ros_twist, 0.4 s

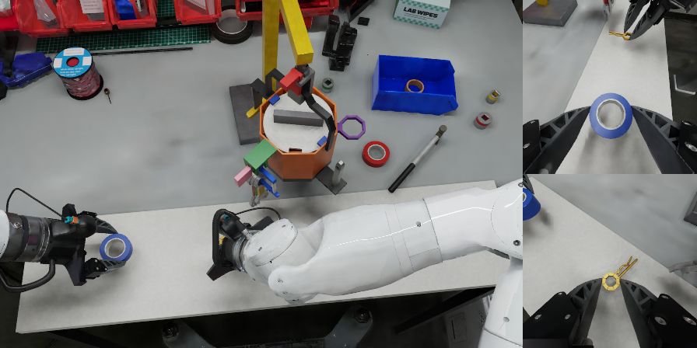R 372 97 43, 40 32 -86, 63 -78 0, 24. L 370 306 54, 14 -57 -81, -97 -25 0, 58. Camera 94 51 899, 44 -4 -90, -8 -100 0

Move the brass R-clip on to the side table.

right_twist: {linear: {x: 0.075, y: 0.090, z: -0.006}, angular: {x: 0.02, y: -0.05, z: -0.29}}
right_gripper: {position: 0.000}
left_twist: {linear: {x: 0.000, y: 0.000, z: 0.000}, angular: {x: 0.00, y: 0.00, z: 0.00}}
left_gripper: {position: 0.017}
